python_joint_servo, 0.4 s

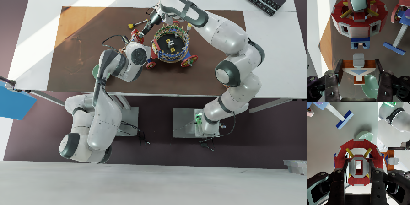R joints 16 9 20 -98 45 111 132, 427 105 311, -29 64 -71, -85 16 50, 35. L joints 5 -66 -49 -147 -12 125 23, 344 176 313, 64 28 -72, -51 -55 -66, 54. Camera -219 11 1142, 25 1 -97, 3 -100 0
right.servo_j([0.274, 0.155, 0.356, -1.714, 0.779, 1.941, 2.302])
right.gripper.move(0.035)
left.servo_j([0.088, -1.146, -0.860, -2.562, -0.218, 2.175, 0.405])
left.gripper.move(0.054)

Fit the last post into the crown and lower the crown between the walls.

right.gripper.move(0.000)
left.servo_j([0.101, -1.125, -0.874, -2.565, -0.233, 2.212, 0.394])
left.gripper.move(0.014)
